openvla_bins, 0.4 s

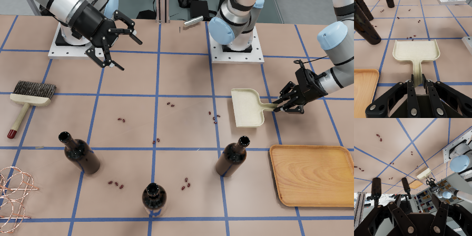R -125 -172 646, 71 52 47, 54 -83 10, 87. L 387 -45 893, -60 39 69, 0 -87 49, 27. Camera 801, 4 -49 -87

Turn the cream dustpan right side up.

53 191 159 187 115 183 254 128 128 128 128 128 128 1
